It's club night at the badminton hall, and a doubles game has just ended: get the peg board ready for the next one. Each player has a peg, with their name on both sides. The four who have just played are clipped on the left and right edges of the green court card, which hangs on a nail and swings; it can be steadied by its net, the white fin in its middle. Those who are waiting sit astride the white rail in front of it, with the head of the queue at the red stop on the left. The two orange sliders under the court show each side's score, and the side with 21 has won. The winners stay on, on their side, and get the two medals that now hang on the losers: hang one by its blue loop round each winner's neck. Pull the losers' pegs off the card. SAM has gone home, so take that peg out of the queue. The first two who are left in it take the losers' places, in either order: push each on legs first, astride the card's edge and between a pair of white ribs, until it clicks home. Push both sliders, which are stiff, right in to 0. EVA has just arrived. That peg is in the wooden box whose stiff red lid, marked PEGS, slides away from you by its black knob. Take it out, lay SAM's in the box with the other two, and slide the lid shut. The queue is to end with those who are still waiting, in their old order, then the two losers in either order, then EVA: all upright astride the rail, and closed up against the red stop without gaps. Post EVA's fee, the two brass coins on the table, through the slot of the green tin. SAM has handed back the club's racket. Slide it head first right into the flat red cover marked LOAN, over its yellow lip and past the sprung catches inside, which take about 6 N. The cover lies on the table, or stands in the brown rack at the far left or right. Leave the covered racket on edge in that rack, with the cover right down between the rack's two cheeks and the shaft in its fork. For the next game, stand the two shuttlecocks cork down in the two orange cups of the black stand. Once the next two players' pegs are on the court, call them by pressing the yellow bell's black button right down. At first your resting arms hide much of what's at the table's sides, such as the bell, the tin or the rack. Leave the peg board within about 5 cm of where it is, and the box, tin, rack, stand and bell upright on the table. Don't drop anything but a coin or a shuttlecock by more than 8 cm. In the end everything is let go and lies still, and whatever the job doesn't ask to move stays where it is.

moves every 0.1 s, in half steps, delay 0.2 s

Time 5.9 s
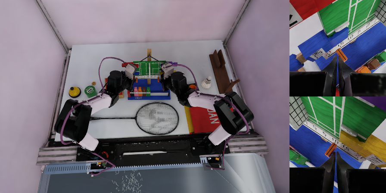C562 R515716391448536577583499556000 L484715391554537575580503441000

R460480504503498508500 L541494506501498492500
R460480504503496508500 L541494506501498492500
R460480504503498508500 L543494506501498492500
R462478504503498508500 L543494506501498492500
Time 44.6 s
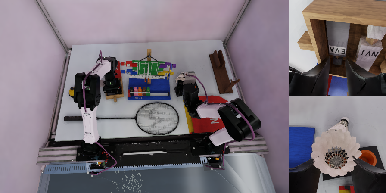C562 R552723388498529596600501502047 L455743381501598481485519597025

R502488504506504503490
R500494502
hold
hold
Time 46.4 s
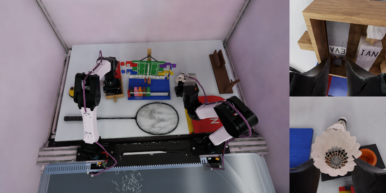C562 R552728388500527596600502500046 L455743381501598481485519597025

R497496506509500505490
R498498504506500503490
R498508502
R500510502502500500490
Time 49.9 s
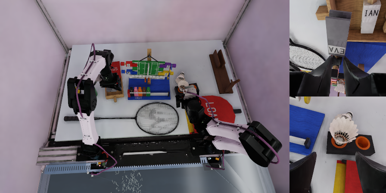C562 R548714367479516597595481524070 L458720376516598491505508600018

R454396480547456482500 L543414482544538460490
R452398482549454483500 L550414479547538462490
R448392485553454487500 L558410481547538462490
R448388485558454493500 L563408482549538461490
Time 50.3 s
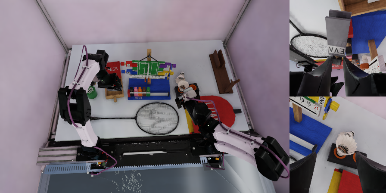C562 R544705364463508593587468537070 L461712371529596501518494598018

R451384487562456496500 L571406483549538461490
R453374488566456502500 L580408479549540463490
R455380488568456502500 L586406478549540463490
R455390486568456502500 L589406480551540463490
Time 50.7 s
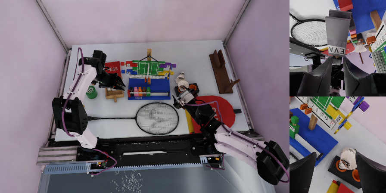C562 R536698362442497581573453550070 L470701366546588511532473591018

R464400485559466505500 L567422490541530468490
R464400481561464504500 L567422490541532468490
R466396479562462502500 L569420488543534466490
R466392481566460502500 L581414482549538461490
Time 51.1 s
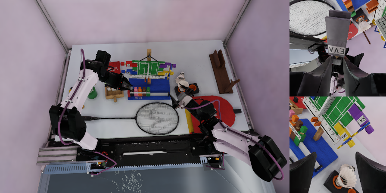C562 R531697362430493571561444556070 L478694363556582515539459582018

R464394479568458500500 L586406478550542457490
R462390477570456500500 L585402480552542455490
R462378477572456499500 L583402482552542455490
R464368477576456501500 L581408482552542453490
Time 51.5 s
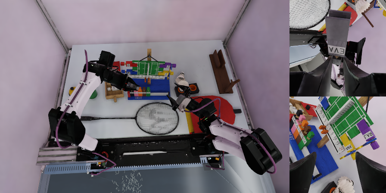C562 R526696362416491553545433560070 L490686360570570515544441567018

R466372475574456499500 L579408481552544453490
R467384473572458497500 L576410479552544453490
R471394473570460498500 L570410479550542455490
R480406476562470500500 L555426483541532462490
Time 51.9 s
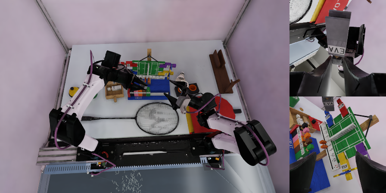C562 R521689361407487535532423555070 L499681357581558512544427553018

R484416481556474501500 L547436486535530467490
R489420485552478501500 L541446488531526471490
R489420489551482503500 L541450488530526473490
R493428493545486504500 L537456489528524475490
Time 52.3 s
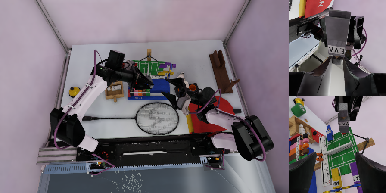C562 R517683358402486517520414547070 L505675355588547507541418540018

R495436494541488504500 L527460491524518478490
R498438498539490504500 L518462496522514482490
R496438502537492505500 L514464497521510484490
R496438502537492505500 L512468497519510486490
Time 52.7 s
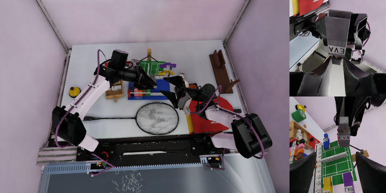C562 R515680357401487508515410541070 L509674354590543504539414534018

R496440502535492505500 L512468497517510486490
R498448502531494505500 L510468497517510486490
R502454504527498506500 L510470497515508487490
R506460501525500506500 L508476499513506489490
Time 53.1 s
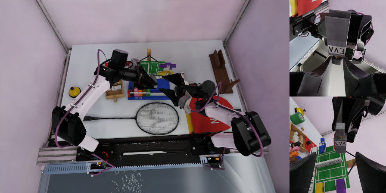C562 R514676357401487501512407535070 L509672354591540503537413531018

R506460503523502508500 L506482501511504493490
R506458503523504508500 L502488500506502497490
R507458505523504508500 L500494500
R506458503523504508500
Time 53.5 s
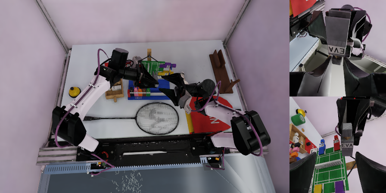C562 R514676357401488500512407534070 L510670354593536502535410526018

R506464501519504508500 L498496500
R504474498515502507500 L498496500
R504484498509502505500 L498496500
R502490500504502504500
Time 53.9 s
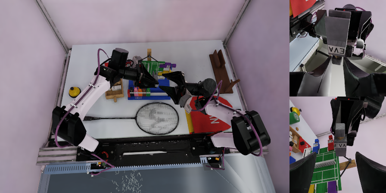C562 R514672358401485500514405528070 L510670354593536502535410525018

R502496500
hold
R500504502
R500504502
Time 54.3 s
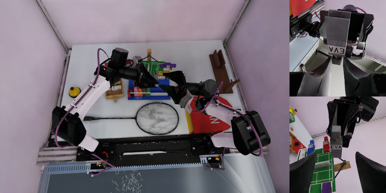C562 R515671358401484500516404524070 L510669354593537502535410526018

R500504502
R500504502
R500504502
R500504500
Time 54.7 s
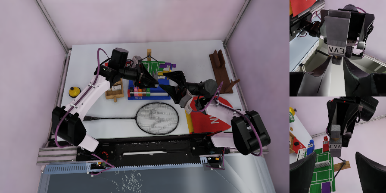C562 R515671358401484501516404524070 L510670353593537502535410526018

R500506500
R500506500
R484504501498500498492
R472504503496500498492
R464500505498502498494
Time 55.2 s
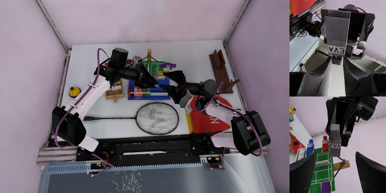C562 R515671358401484501516404524069 L510670353593537502535410526018

R470496505
R472490507
R476492504504500500500
R472490501
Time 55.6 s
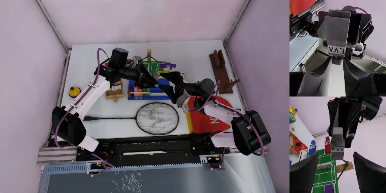C562 R512671359401484503516405527062 L510670353593537502535410526017

R472490499506496499500
R472492499506496499500
R472494499506496499500
R478494500504496500500
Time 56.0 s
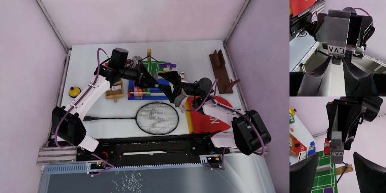C562 R508671358401484503516405527062 L510670353593537502535410526017

R484494499
R488492501
R488494501506498501500
R488494499506498501500
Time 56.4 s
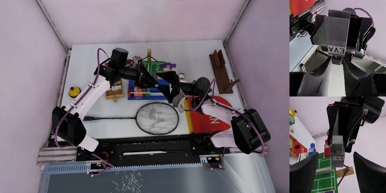C562 R507671359401485503516405528062 L510670353593537502535410526017

R490492499506496501500
R492490497506496501500
R496488496508498501500
R498492496506498501500
R499496494
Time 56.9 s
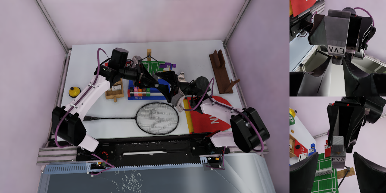C562 R506670359401484502516405527062 L510670353593537502535410526017

R500498496
hold
hold
hold
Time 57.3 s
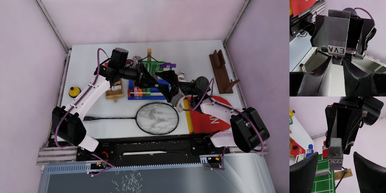C562 R506670359401484501516404525062 L510670353593537502535410526017

hold
R500502498500498498460
R500502498500498498460
R500502498500498498460
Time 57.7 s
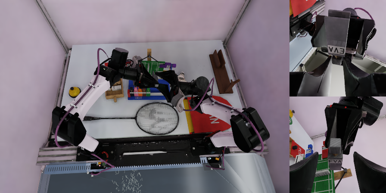C562 R506669359401484501516404525053 L510670353593537502535410526017

R500502500498500498476
R500502500498500498477
R500502500498500498477
hold
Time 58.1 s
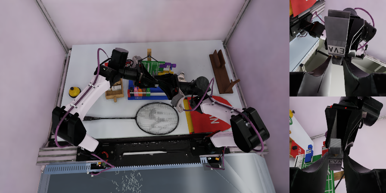C562 R506669358401484501516404524024 L510670353593537502535410526017

hold
hold
hold
hold
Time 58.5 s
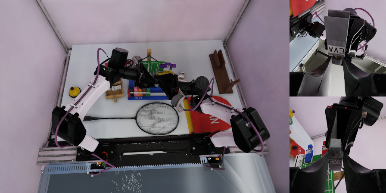C562 R506669359401484501516404525024 L510670354593537503535410526017

hold
hold
L500500500500500498524
L500500500500500498524
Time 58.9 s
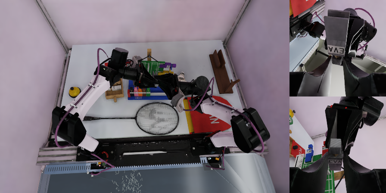C562 R506669359401484501515404525024 L510670354593537503535410526018

L500500500500500498522
hold
R502496500 L500504496
R502494500 L500504496
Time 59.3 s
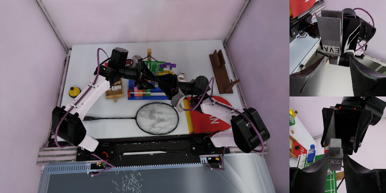C562 R506670358401486501514405526024 L510669354593536503534409525040

R502494500 L500504496
R502496500 L500506498
R502496500 L500508498
R502496500 L471504491494502505500
